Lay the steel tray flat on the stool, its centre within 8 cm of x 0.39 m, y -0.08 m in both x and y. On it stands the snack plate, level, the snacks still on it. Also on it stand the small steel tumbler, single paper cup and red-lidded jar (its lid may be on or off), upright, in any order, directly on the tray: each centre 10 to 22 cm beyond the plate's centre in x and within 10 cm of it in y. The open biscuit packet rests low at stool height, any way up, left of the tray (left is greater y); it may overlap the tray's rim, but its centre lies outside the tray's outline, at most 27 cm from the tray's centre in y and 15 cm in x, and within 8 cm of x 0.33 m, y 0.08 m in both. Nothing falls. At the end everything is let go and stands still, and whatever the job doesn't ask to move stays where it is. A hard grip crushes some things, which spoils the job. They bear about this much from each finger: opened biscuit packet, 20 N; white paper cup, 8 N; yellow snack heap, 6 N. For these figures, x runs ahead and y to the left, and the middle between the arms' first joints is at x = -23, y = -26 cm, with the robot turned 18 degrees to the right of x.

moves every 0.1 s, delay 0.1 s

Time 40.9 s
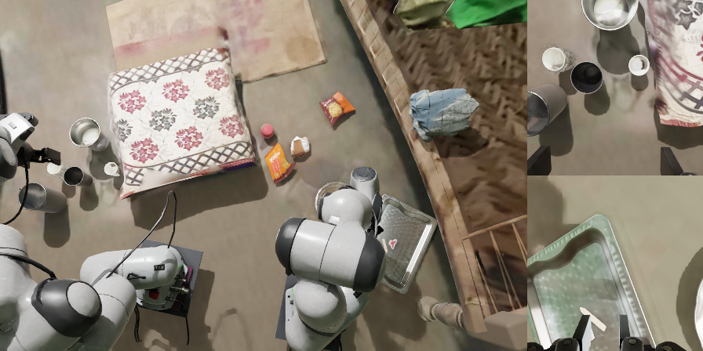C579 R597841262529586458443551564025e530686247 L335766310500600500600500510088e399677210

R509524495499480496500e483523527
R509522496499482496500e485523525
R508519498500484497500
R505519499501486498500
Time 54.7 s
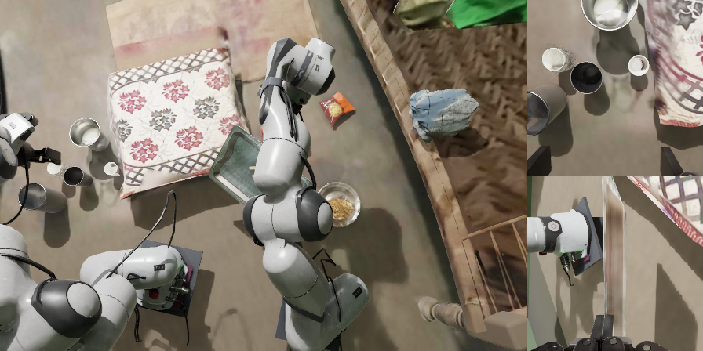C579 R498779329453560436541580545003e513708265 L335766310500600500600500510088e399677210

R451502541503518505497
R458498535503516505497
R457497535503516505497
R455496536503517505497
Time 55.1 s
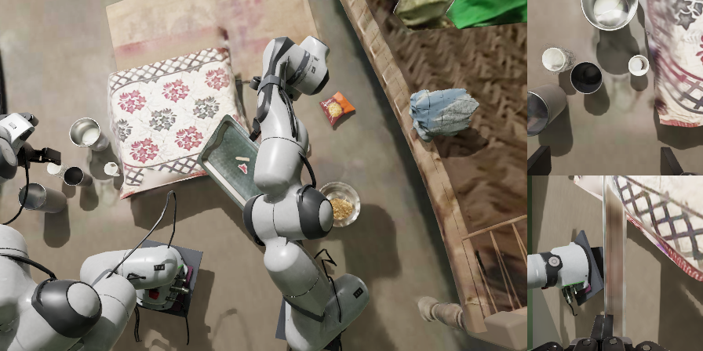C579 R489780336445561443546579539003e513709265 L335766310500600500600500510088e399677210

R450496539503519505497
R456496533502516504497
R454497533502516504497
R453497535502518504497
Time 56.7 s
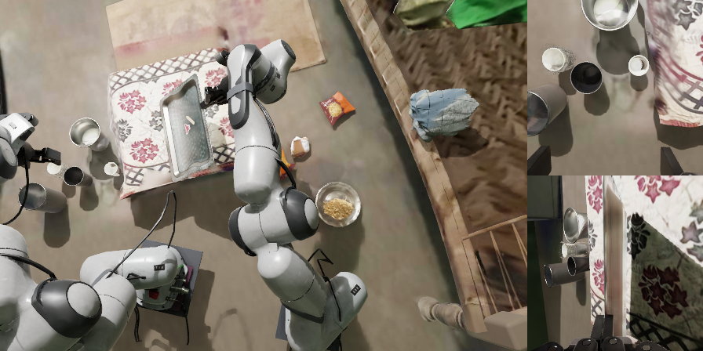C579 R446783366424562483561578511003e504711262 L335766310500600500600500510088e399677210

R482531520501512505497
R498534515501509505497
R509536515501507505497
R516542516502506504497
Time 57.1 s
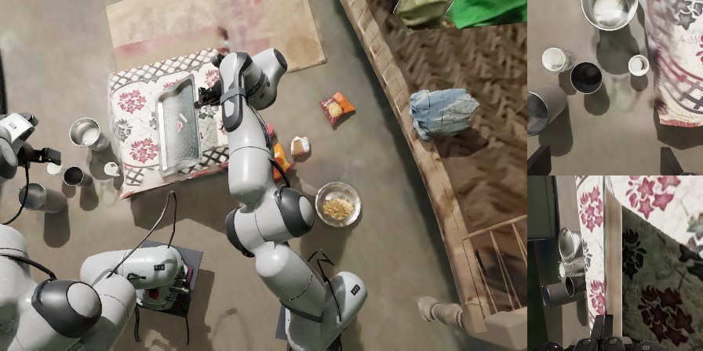C579 R443791368422561487561579507003e503714263 L335766310500600500600500510088e399677210

R520549516503506504497
R516544514503505503497
R515548513502505502496
R514551512502505502496
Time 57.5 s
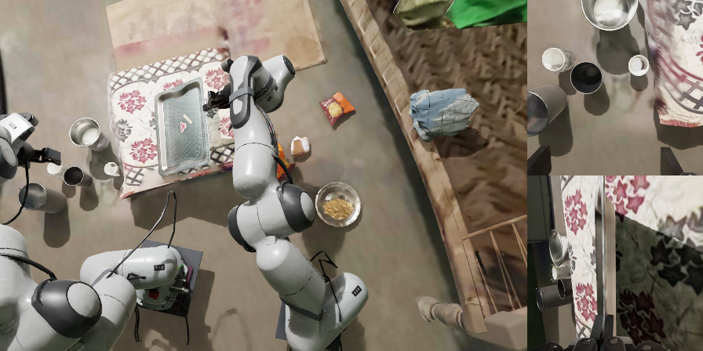C579 R449801369421560487560580507004e504717266 L335766310500600500600500510088e399677210

R510546512502505502496e506517513
R510550511502505502496e506519514
R509553512503505502495
R507553512503505500495
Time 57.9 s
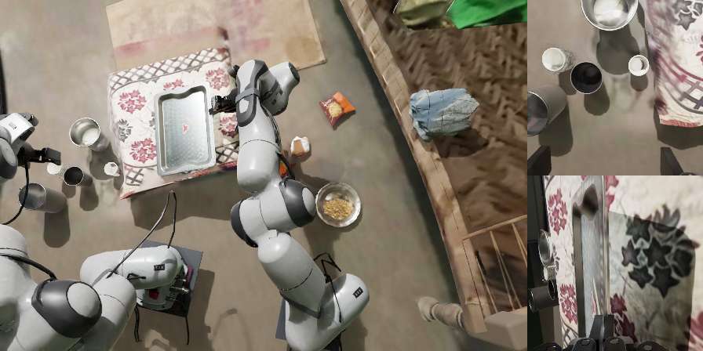C579 R453811369420559487558581506005e505722269 L335766310500600500600500510088e399677210

R505553512503505500495
R502541512503504500495
R499529513504504500495
R498520514504504500495
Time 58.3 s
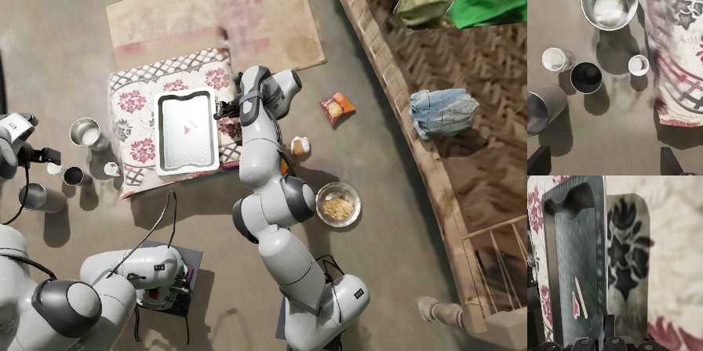C579 R455820369420559487559581505005e506725271 L335766310500600500600500510088e399677210

R497515514504504501495
R497513514504504501495
R498513514504505501495
R499512513503504501514
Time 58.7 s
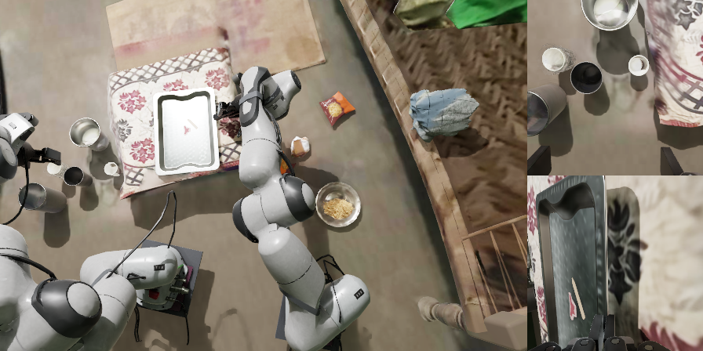C579 R454822370420559488559581506005e506727272 L335766310500600500600500510088e399677210

R500509510503503500512
R501505507502502500511
R500500503
hold
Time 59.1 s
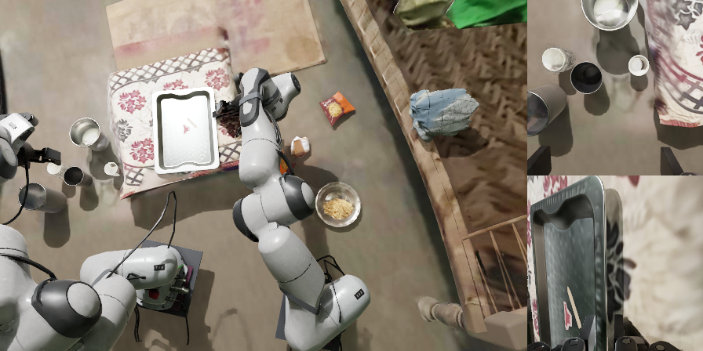C579 R454824373420559492559581506017e506728272 L335766310500600500600500510088e399677210

R500500498
R500500498
R500500498
R500500498
R500500498
R500500498
R500500498
R507497499
R514494499
R520484500
R524473500
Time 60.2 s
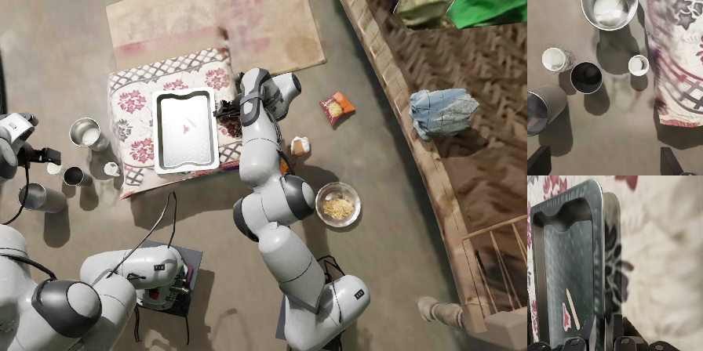C579 R455824374420559493559581506017e506727272 L335766310500600500600500510088e399677210

R522460495
R518449490
R525441478e514449481
R533436467497499500500e517438474
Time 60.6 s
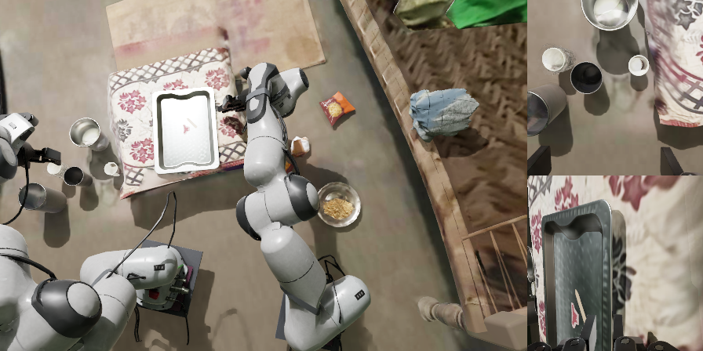C579 R461815376420559494559581508017e509722271 L335766310500600500600500510088e399677210

R542433457496499500500
R534447460496500501500
R536447456496500501500
R538449452496499501511
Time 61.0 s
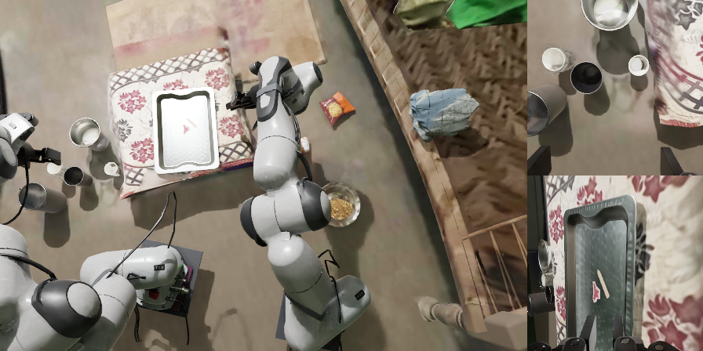C579 R471800371420560495559580507017e513710266 L335766310500600500600500510088e399677210

R543445447497498501511
R533456455497499501509
R531456457498499502500
R529459457497499501500
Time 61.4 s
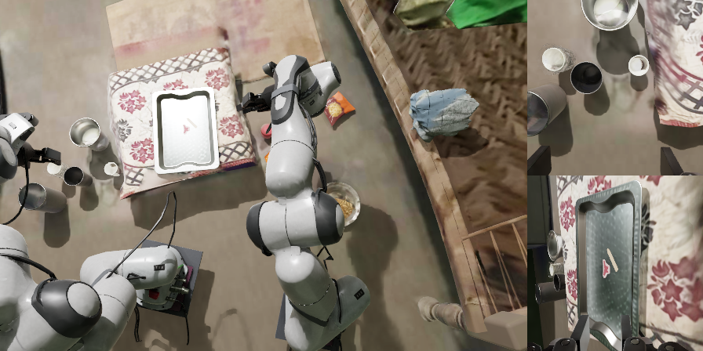C579 R482788363420560494559580507028e518700259 L335766310500600500600500510088e399677210

R521470462497498501500
R512478469497499501500e516476477
R505486475498499501500e512482483
R502492479
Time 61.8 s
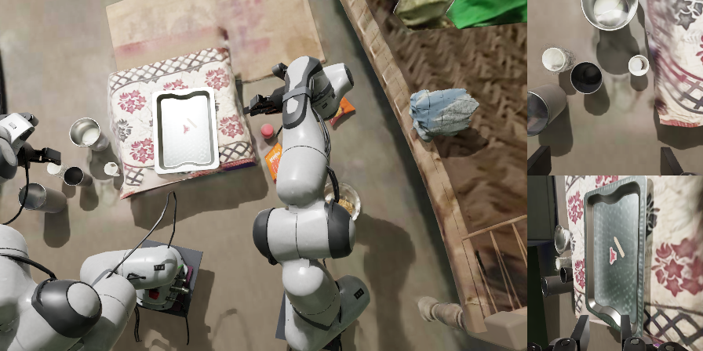C579 R487782358420559494559580507028e521694255 L335766310500600500600500510088e399677210

R501494483
R502495485
R502494488
R501494492
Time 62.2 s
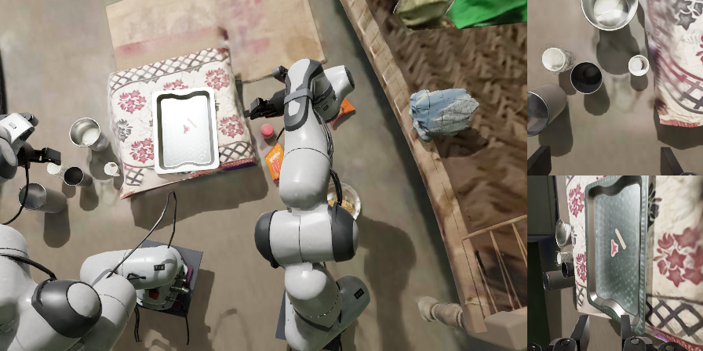C579 R487781355420559492559581506028e522692253 L335766310500600500600500510088e399677210

R501496496
R500499500
R500501502
R500503503
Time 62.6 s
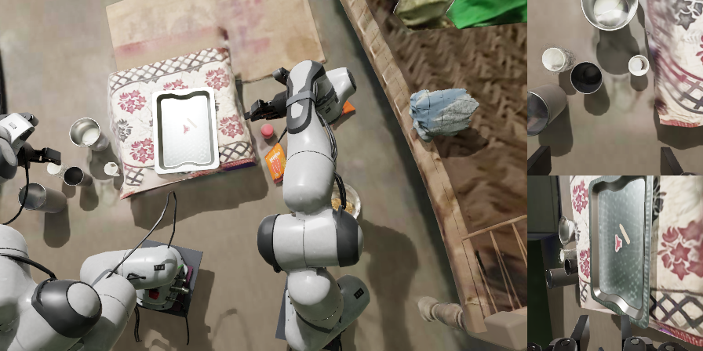C579 R487779353419559492558581506028e523691251 L335766310500600500600500510088e399677210

R500503503
R500502502
R500502502
R500502502
R500502502
R500502502
R500502502
R502505501499499499500e498504505
R506513500500495497500e498507509
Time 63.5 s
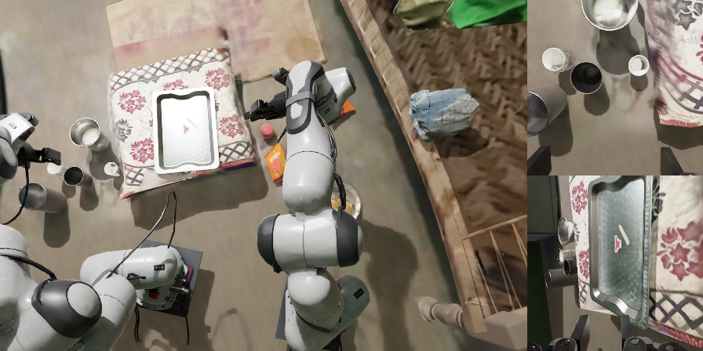C579 R487780353420559492559581506028e523691252 L335766310500600500600500510088e399677210

R512525496501490493500e499512515
R521539493502483490500e500519523
R531552491503476489500e502527532
R542563489502470488500e505535540
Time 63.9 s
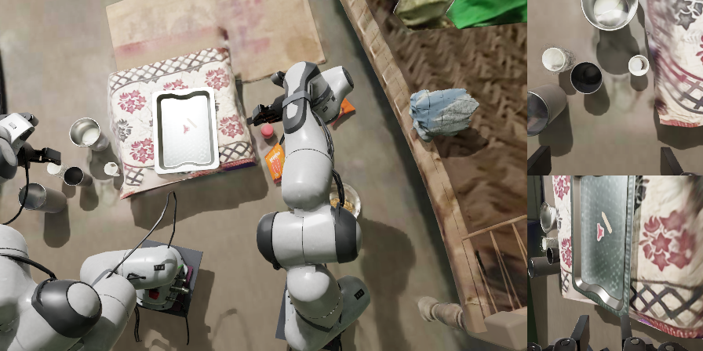C579 R492789350427567484565575514028e523694255 L335766310500600500600500510088e399677210

R553571485500465489500e509543546
R563575480498461490500e514550550
R572577477496458493500e520556551
R579575474493457496500e527561550
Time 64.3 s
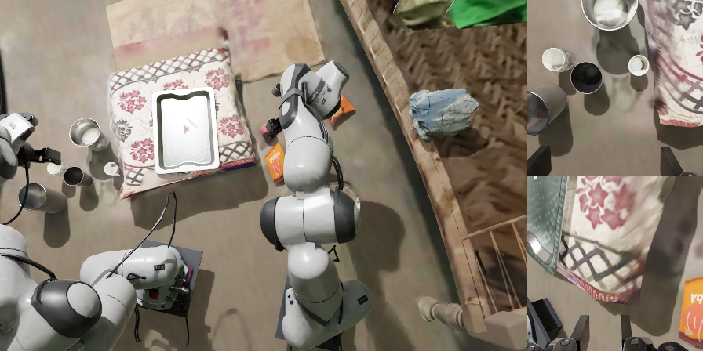C579 R509812343448576462567564538028e527704266 L335766310500600500600500510088e399677210

R585571473491457500500e534565548
R588566473489458503500e540569544
R589560474488460507500e545570538
R588554475487464510500e548571532
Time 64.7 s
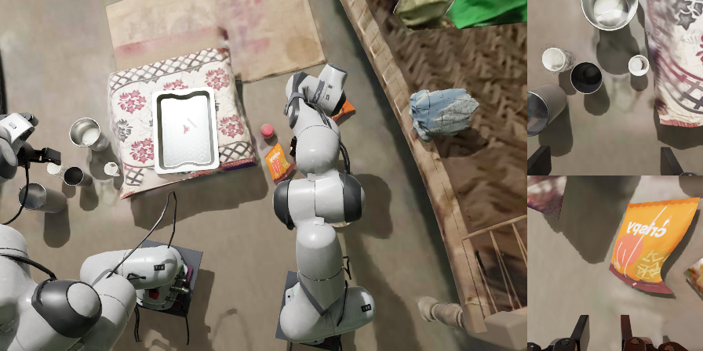C579 R536833334473574438548566558028e536719277 L335766310500600500600500510088e399677210

R584548477487467512500e549570525
R579542478487472513500e547567519
R571536480488476514500e544563513
R562530482489480514500e540557508
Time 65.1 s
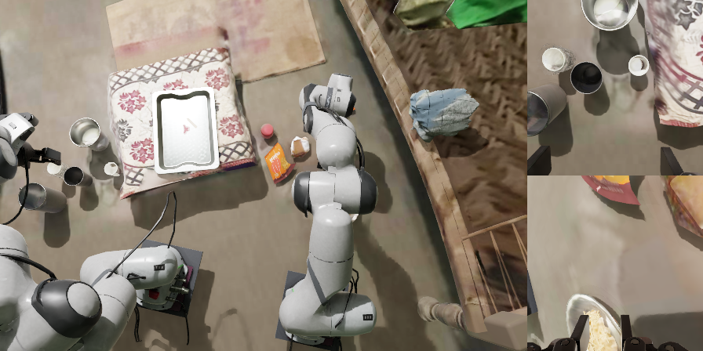C579 R561848326489565425524575562028e548734283 L335766310500600500600500510088e399677210

R551524484491484513500e534550504
R539517487492488511500e526541502
R525509490494492509500e518531501
R512503494495495507500e510522501
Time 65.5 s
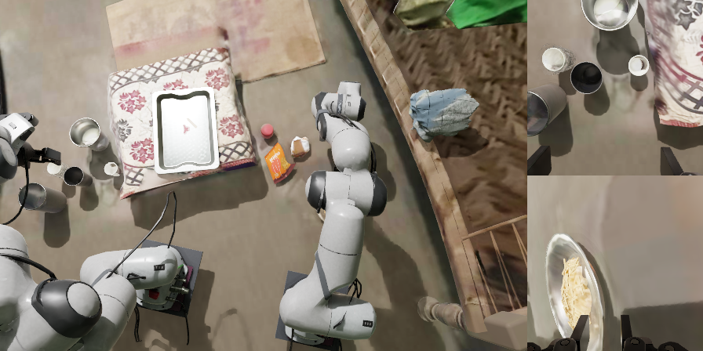C579 R576855322495561421510579560028e556744284 L335766310500600500600500510088e399677210

R503498495495497506500
R499496495495498505500
R499496495495499505500
R500497494496499504500
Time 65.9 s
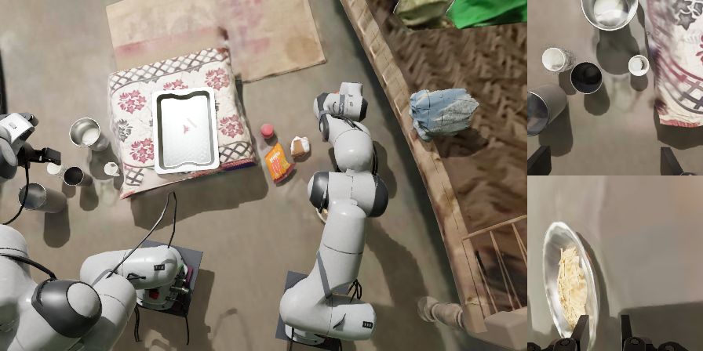C579 R576856323496561421508580560028e558747284 L335766310500600500600500510088e399677210

R501498493496499504500
R501499493496500504500
R501499495497500503500
R501500498
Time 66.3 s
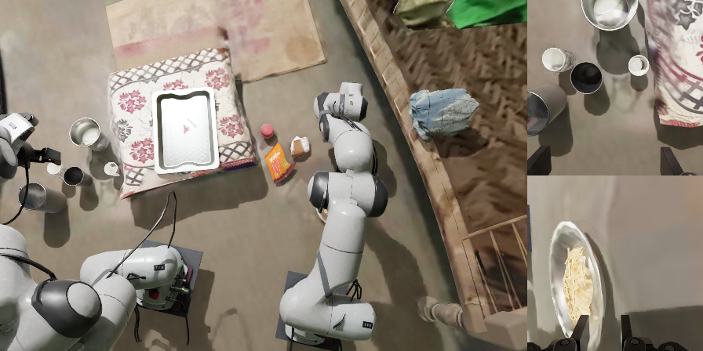C579 R577855321495557418505582557028e558749284 L335766310500600500600500510088e399677210

hold
hold
R498498501
R498499500
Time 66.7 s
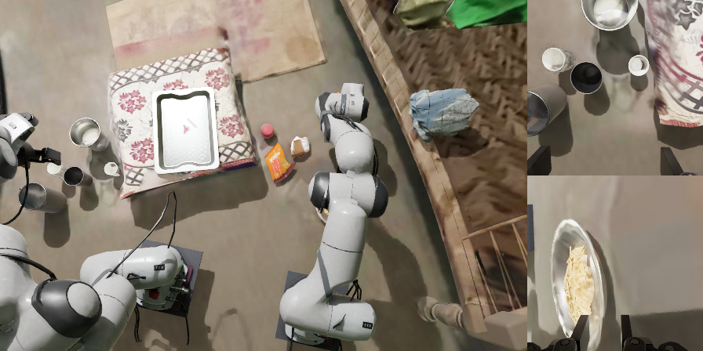C579 R577855321494557418504582557028e559750284 L335766310500600500600500510088e399677210

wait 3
R499505493
R499510488
R498514482
R498517479
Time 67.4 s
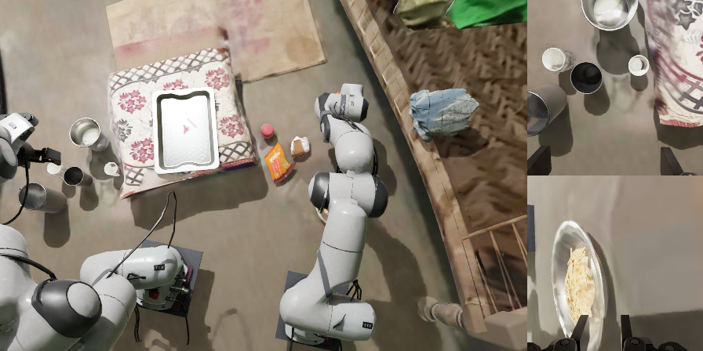C579 R576857320494556417503583556028e559750284 L335766310500600500600500510088e399677210

R499514477
R499508477
R500502477
R500501477503501498500
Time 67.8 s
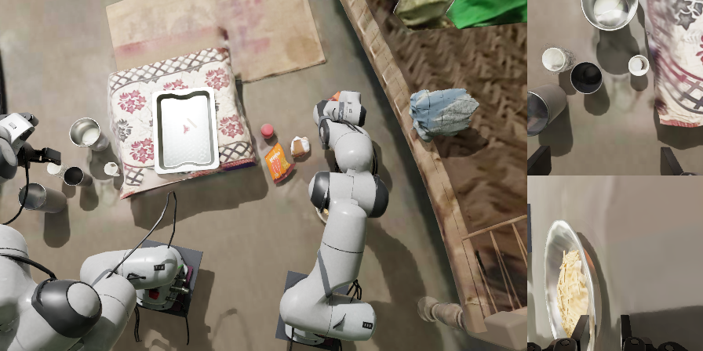C579 R576861315494555417503583555028e559748284 L335766310500600500600500510088e399677210

R500502477503501498500
R500502478503501498500
R500502479502501498500
R500503480502501498500
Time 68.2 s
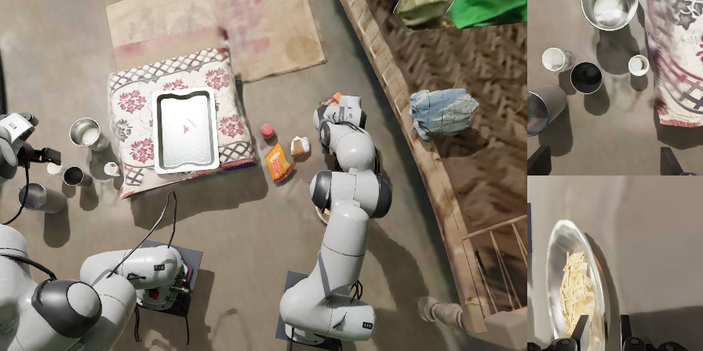C579 R575861310493555417502583555028e559743283 L335766310500600500600500510088e399677210

R501503484502501498500
R502503489503501498500
R502503492503501497500
R502503493503501497500
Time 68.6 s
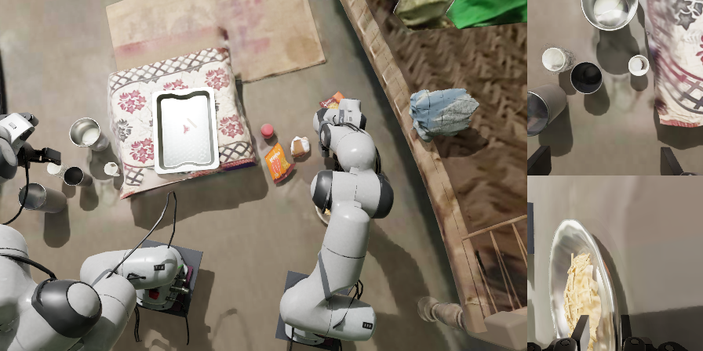C579 R575861308493555417502583555028e559740283 L335766310500600500600500510088e399677210

R502503494503501497500
R502503494503501497500
R502503495502501498472
R502503495501500498472
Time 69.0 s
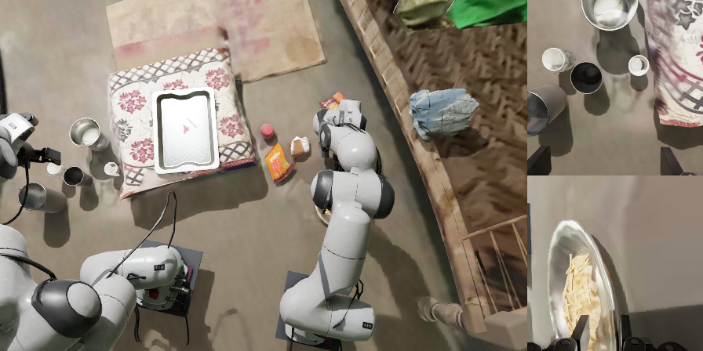C579 R575861308494557418504582557025e559738282 L335766310500600500600500510088e399677210

R502502495500500499475
R501499496499500500485
R500498499500500500491
R500498501500500500491
